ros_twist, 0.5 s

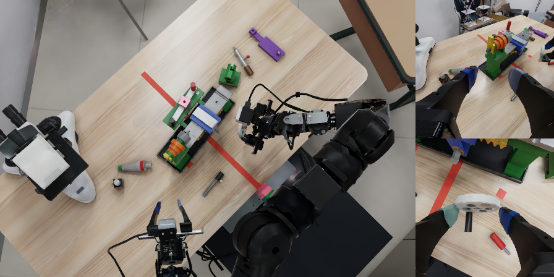R 239 -85 78, 47 24 -85, 47 -88 1, 58. L 215 238 218, 75 -61 -26, -63 -78 0, 44. Camera 67 239 1402, 17 -16 -97, -69 -72 0

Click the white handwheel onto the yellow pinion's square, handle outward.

right_twist: {linear: {x: 0.019, y: 0.066, z: -0.008}, angular: {x: 0.40, y: -0.21, z: -0.36}}
right_gripper: {position: 0.046}
left_twist: {linear: {x: 0.000, y: 0.000, z: 0.000}, angular: {x: 0.00, y: 0.00, z: 0.00}}
left_gripper: {position: 0.044}
